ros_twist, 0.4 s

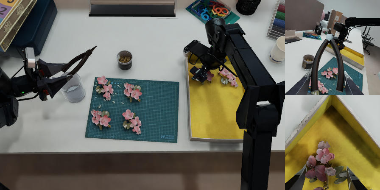R 480 -241 22, 8 8 -99, 68 -73 0, 59. L 389 201 186, 38 -92 -1, -88 -36 32, 49. Camera -3 -5 851, 43 -2 -90, -1 -100 2

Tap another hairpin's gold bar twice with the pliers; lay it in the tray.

right_twist: {linear: {x: 0.000, y: 0.000, z: 0.002}, angular: {x: 0.00, y: 0.00, z: 0.00}}
right_gripper: {position: 0.046}
left_twist: {linear: {x: 0.000, y: 0.000, z: 0.001}, angular: {x: 0.00, y: 0.00, z: 0.00}}
left_gripper: {position: 0.030}
